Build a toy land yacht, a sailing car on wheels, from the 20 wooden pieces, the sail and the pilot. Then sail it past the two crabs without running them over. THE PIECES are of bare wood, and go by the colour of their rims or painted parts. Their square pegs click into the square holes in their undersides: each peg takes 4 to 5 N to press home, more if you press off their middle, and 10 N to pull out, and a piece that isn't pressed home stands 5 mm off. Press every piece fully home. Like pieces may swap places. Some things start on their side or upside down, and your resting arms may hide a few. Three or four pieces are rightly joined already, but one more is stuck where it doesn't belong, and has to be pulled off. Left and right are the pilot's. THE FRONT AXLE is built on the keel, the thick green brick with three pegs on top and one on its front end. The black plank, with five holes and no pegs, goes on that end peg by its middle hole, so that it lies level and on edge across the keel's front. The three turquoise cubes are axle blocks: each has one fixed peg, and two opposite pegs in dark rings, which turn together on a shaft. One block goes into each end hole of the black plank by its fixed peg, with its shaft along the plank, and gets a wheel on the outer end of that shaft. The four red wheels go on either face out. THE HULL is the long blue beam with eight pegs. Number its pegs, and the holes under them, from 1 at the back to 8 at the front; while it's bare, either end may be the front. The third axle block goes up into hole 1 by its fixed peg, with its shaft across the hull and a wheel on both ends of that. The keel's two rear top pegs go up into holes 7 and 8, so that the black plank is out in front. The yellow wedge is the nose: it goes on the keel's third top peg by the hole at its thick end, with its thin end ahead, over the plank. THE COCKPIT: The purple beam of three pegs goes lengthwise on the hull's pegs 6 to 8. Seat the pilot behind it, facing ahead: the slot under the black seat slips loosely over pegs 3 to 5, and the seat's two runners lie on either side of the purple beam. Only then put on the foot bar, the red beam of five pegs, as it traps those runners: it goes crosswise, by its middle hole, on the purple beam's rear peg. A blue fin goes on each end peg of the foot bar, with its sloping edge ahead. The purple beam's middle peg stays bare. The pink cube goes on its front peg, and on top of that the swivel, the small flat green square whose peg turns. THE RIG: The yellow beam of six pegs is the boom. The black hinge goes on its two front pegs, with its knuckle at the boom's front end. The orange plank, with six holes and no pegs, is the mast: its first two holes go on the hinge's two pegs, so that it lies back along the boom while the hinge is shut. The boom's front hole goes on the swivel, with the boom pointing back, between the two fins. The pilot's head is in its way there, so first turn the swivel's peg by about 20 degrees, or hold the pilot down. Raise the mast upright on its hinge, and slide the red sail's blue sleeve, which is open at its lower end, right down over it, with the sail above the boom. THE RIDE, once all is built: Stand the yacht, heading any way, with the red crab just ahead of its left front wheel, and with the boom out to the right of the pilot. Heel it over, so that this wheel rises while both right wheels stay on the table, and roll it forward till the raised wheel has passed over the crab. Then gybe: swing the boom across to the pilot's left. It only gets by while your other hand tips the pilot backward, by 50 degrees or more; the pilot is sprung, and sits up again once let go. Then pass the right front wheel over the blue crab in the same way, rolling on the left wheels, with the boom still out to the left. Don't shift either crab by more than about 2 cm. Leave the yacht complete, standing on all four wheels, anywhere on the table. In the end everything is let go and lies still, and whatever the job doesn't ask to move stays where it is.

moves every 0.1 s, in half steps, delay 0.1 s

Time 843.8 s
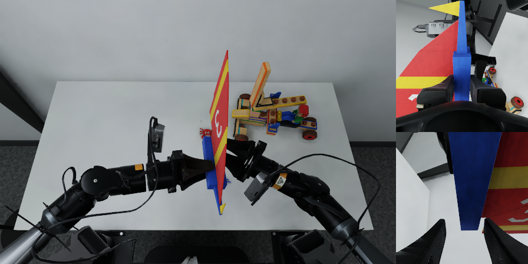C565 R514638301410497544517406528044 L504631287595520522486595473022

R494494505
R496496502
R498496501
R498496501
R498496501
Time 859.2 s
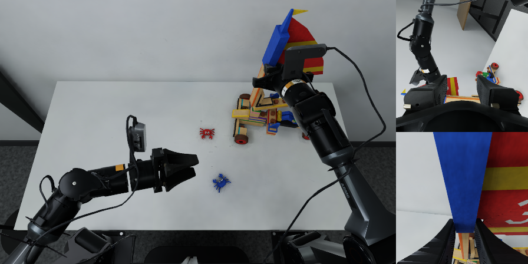C565 R547627357486544589599504513022 L495628288595517526490596472043

R497550499489500496490
R497546499489500496490
R496534502493500499490
R495530502
R493526503
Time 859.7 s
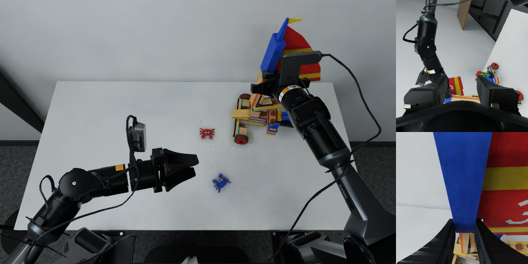C565 R547633356487548587599503513022 L495628288595517526490596473043

R495526502
R495526502
R495528502
R495524502
R495524502
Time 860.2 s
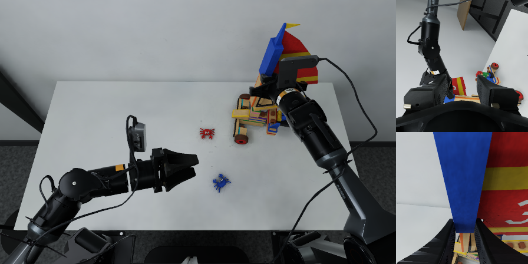C565 R547636356487548587599504513022 L495628288595517526490596473043

R495524502
R495526502
R495522502
R495522502
R495524502
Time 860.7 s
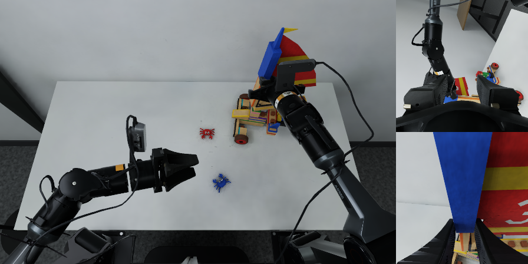C565 R547640357487549586599504513022 L495628288595517526490596473043

R495526502
R496522502
R496522502
R496524502
R496526502
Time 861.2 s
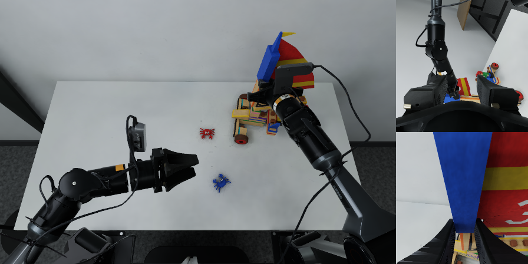C565 R547643356487548587599504513022 L495628288595517526490596473043

R496522502
R496524502
R496526502
R496528502
R496524502
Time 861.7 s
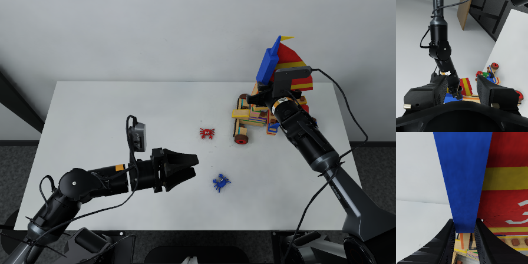C565 R547645356487548587599504513022 L495628288595517526490596473043

R496526502
R496528502
R497532503
R497528503
R497530503
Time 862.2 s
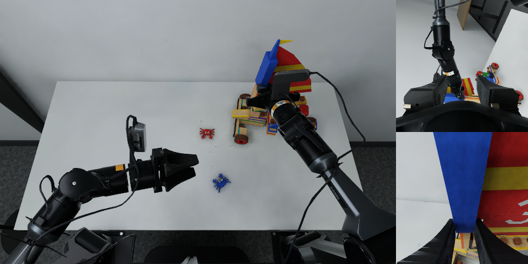C565 R547648356487547587599504513022 L495628288595517526490596473043

R497532503
R497536503
R498536501494500496490
R498542501494500496490
R497548499492500497490
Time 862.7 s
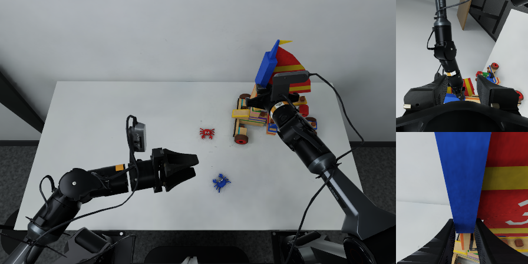C565 R546648357486545588599504513022 L495628288595517526490596473043

R500500500500500500490
hold
R500504500
R500504500
R501504502
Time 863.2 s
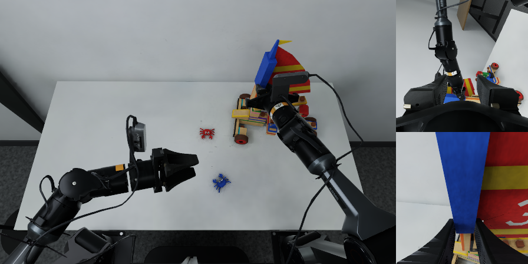C565 R546649357486545588599504514022 L495628288595517526490596473043

R501506502497502497507
R499510503496502495500
R499514503496502495500
R501518502496502495500
R502524504495502498500
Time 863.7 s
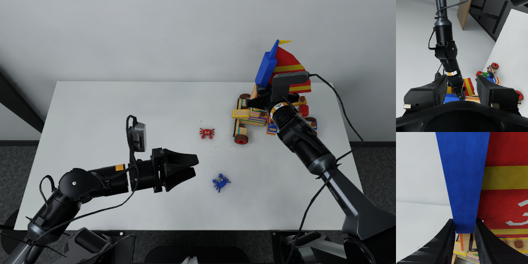C565 R547649357486544589599503514022 L495628288595517526490596473043

R501530502495502498500
R499530503495502498500
R498536501495500498500
R498540501492500497500
R498540501492500497500
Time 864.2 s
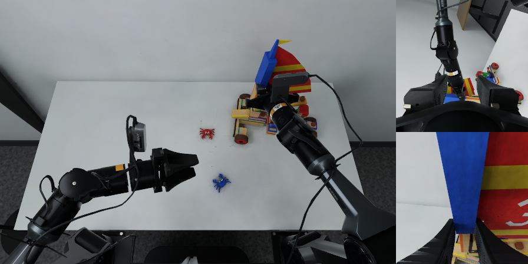C565 R547649357486543589599503513022 L495628288595517526490596473043

R499536503492502497500
R499530503
R499526503
R498530501
R499532503
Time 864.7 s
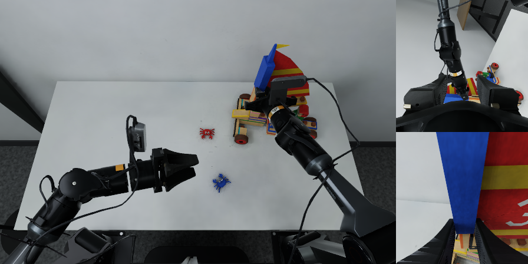C565 R547653357487545588599503513022 L495628288595517526490596473043

R499532503
R499532503
R499528503
R499528503
R499526503
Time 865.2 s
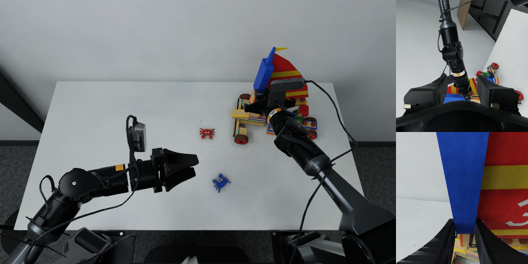C565 R547655357487545588599503513022 L495628288595517526490596473043

R499526503
R499524503
R499522503
R499518503
R499518503
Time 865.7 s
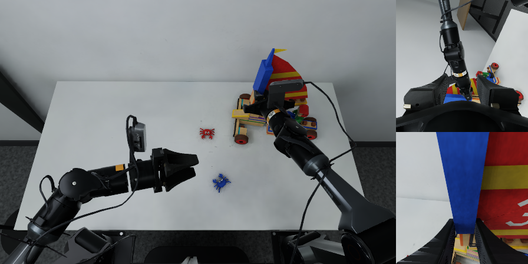C565 R547657357487545588599503513022 L495628288595517526490596473043

R499518503
R499518503
R499518503
R499518503
R499518503
R499518503
R499518503
R499518503
R499518503
R499518503
R499518503
R499518503
R501516502
R501514502
R503514501
R503514501
R502514499
R502514499
R503514501
R504514500
R503514501
R503510501497502499522
R502504499497502499522
R504502498497502499512
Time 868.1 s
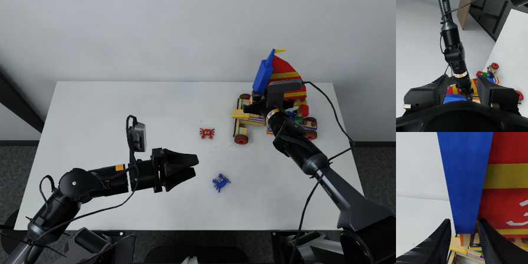C565 R546658357487546588599503513037 L495628288595517526490596473043

R504498498
R506496499
R506496499
R504494500
R504494500
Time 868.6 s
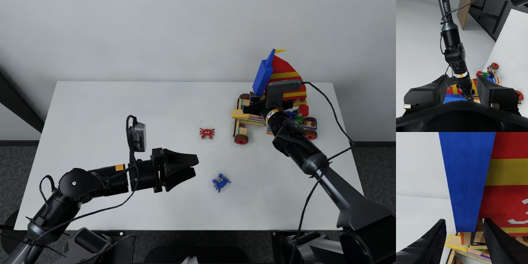C565 R546658357487547587599503513043 L495628288595517526490596473043

R504494500
R506494499
R506494499
R506494499
R504494500
R506494499
R506494499
R507494501
R506494499
R504494500
R504494500
R506494499
R506494499
R506494499
R504494500
R504494500
R504494500
R503494501
R503494501
R506472475504498494500
R510450449507496490500
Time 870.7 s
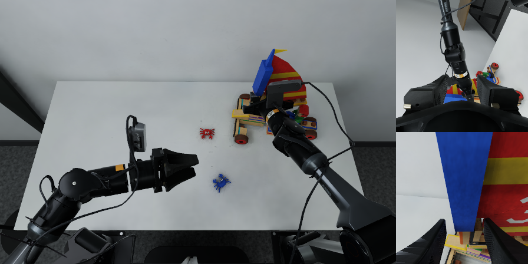C565 R546658357487547587599502513043 L495628288595517526490596473043

R508444450510490478500
R504448465512486468500
R502458479512482459500
R497458484513480457500
R499454487517480455525
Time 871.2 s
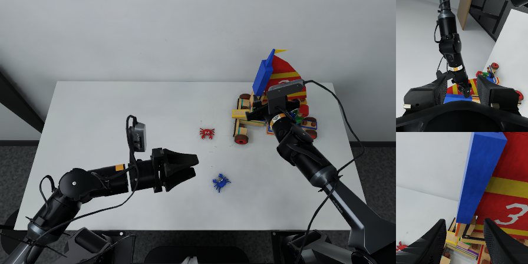C565 R546651350487545589596484522043 L495628288595517526490596473043

R499450487518480457525
R499448489519480456512
R499448489519480454500
R499450489519482454500
R501452488517482455500
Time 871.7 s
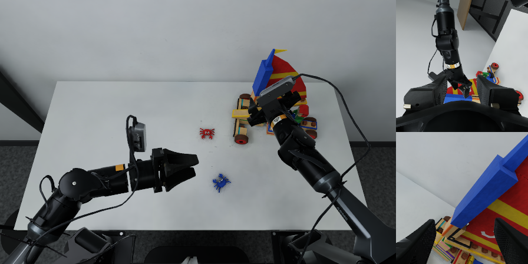C565 R545646348486541590582453533068 L495628288595517526490596473043

R501454488517484455500
R501456488516484453500
R501462488514484454500
R501464488514484454500
R502470490513484452500
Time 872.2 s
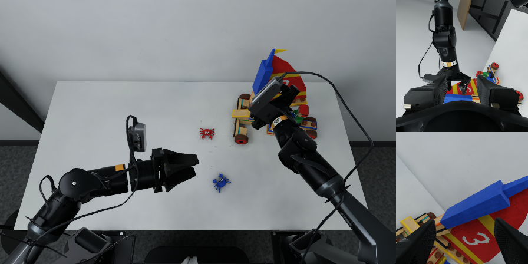C565 R545642346486538592558428538068 L495628288595517526490596473043

R500472491513486452500
R501478493512486453500
R499482494510486454500
R499490494509486452500
R498494495507486453500
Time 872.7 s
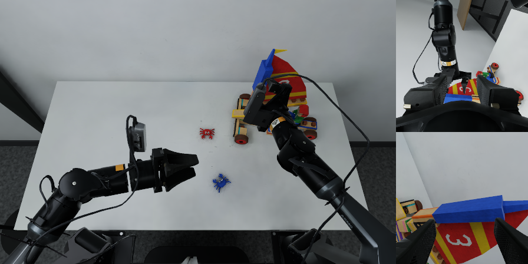C565 R544642345487537592526412539068 L495628288595517526490596473043

R498504496504486452500
R497514499502486451500
R496524502499486450500
R495534502497486451500
R493542503495486450500
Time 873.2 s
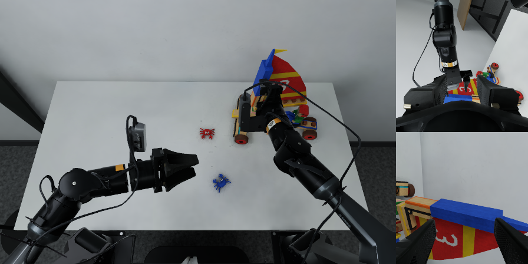C565 R543644344489539591491408538068 L495628288595517526490596473043

R493546503495486450500
R493552503493486451500
R495554504493486451500
R495558502491484451500
R495560502491484451500
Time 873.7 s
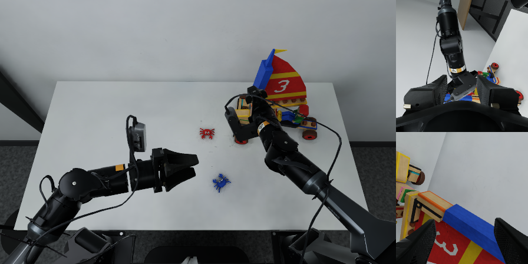C565 R541654345492546588458418539068 L495628288595517526490596473043

R496564500489484452500
R496568500489484452500
R497572499487484451500
R499572498485482452500
R500574496486482454500
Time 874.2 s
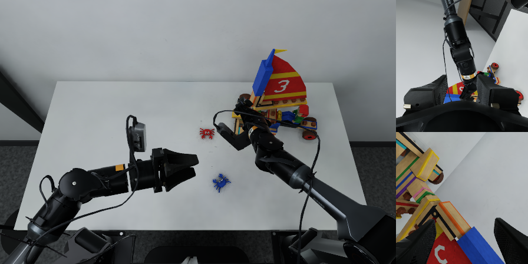C565 R540667345497555583430439537068 L495628288595517526490596473043

R501578493486482454500
R502582490484482455500
R506582489484482455500
R508582488482480456500
R509580485482480456500
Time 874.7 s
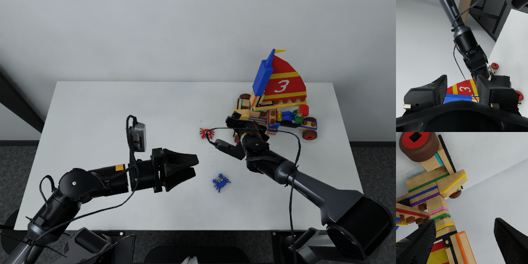C565 R540683344503565576411468531068 L495628288595517526490596473043

R508554490488486468500
R510548489489488472500
R512544492490490474500
R512546492488490475500
R510530493494494481500
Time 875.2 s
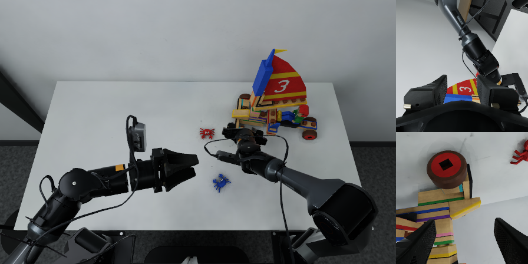C565 R541694342509571570403489523068 L495628288595517526490596473043

R511524499497496488500
R511522506498498492500
R511522510499500494500
R509520509498500496500
R507518510
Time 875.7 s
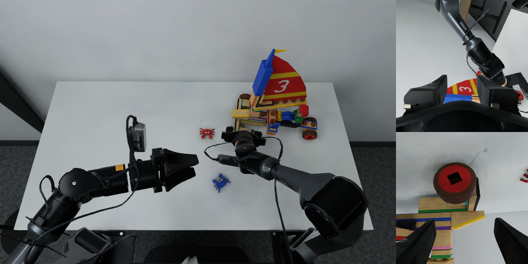C565 R542699342512572569402497520068 L495628288595517526490596473043

R505516511499500498500
R505514511
R505510511499500498500
R502504508
R501500506
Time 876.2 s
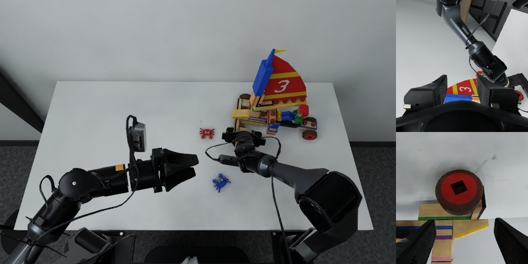C565 R543703343513573568402499519068 L495628288595517526490596473043

R501496506
R499496507
R501496506
R500496504
R500496504
R500496504
R500496504
R500496504
R500496504
R500498504
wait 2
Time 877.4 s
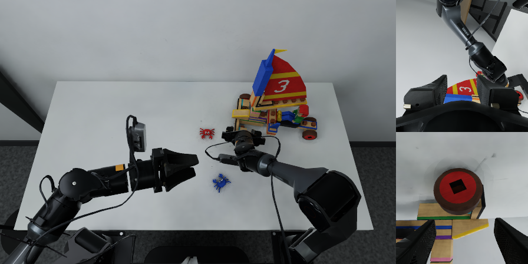C565 R543703344513572568402499520068 L495628288595517526490596473043

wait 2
R503508512
R504516523
R503514521
R502514519
R500512515503500501500
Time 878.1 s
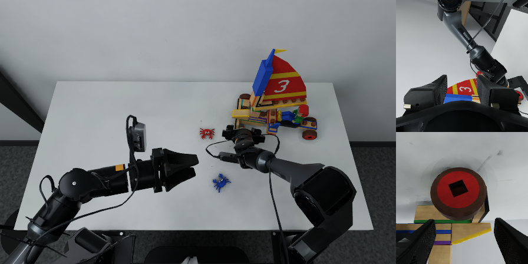C565 R543705347513573568402500519068 L495628288595517526490596473043

R502512514
R502512514
R502510514
R501510513
R501508511
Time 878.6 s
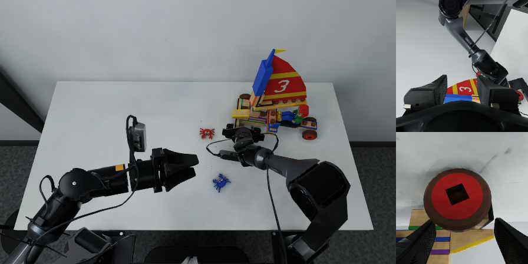C565 R544708350513572568402499519068 L495628288595517526490596473043

R500508509
R501504506
hold
hold
hold
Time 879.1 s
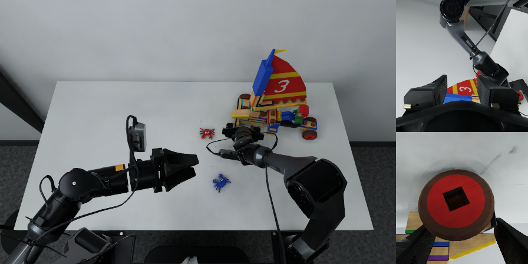C565 R544709351513572568402499519068 L495628288595517526490596473043

hold
hold
R500500500500500500465
R500500500500500500465
R500500500500500500479
R500500500500500500487
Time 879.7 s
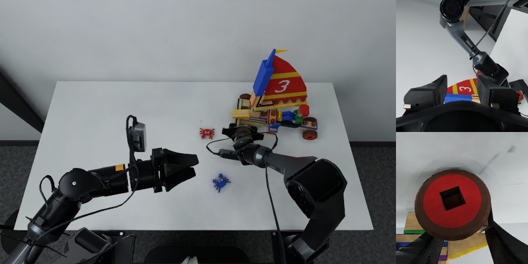C565 R544709351512572568402499519047 L495628288595517526490596473043

R500500500500500500487
R500500500500500500487
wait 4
R495500502
R489500505
R478500505
R472500506
R466500507
R462500504
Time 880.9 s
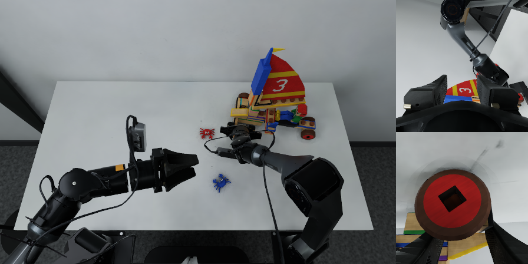C565 R541709353513572568402498520047 L495628288595517526490596473043

R466500502
R478500499
R482500499
R482502499
R478502499
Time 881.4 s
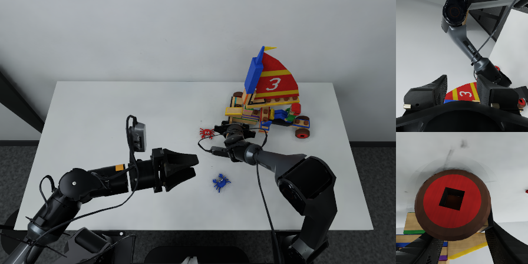C565 R536709354513572568402498520047 L496628288595517526490596473043

R480500500
R482500499
R482500499
R486502498
R489502496
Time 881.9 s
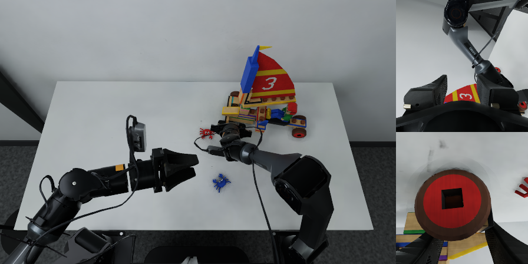C565 R533709354513572568402498520047 L496628288595517526490596473043

R494500496
R496500495
R496500495
R494500496
R496500495
R496500495
R496502495
R496502495
R496500495
R494500496
R496500495
R496500495
R496502495
R496502495
R496502495
R496500495
R496502495
R496502495
R496500495
R496500495
R496502495
R496502495
R496500495
R496502495
R496502495
R496500500
R495500502498500501490
R494492505497500503490
R493482508495498504490
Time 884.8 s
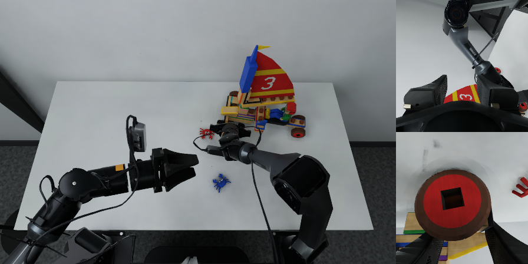C565 R533709354513572568402498520047 L496628288595517526490596473043

R491474509492496506490
R493468510489496509490
R493464510487496510490
R493464510487494510490
R494464511487496510490
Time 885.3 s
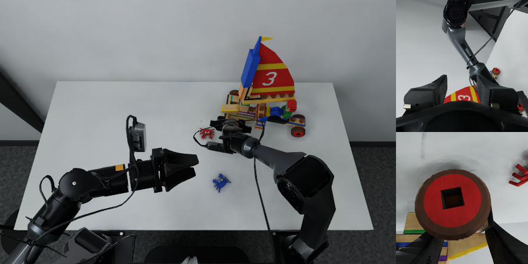C565 R533706356511577562402497521047 L496628288595517526490596473043

R494464511487494510490
R494466511489496509490
R495468509491496509490
R494472507494496507490
R494476505496496506490
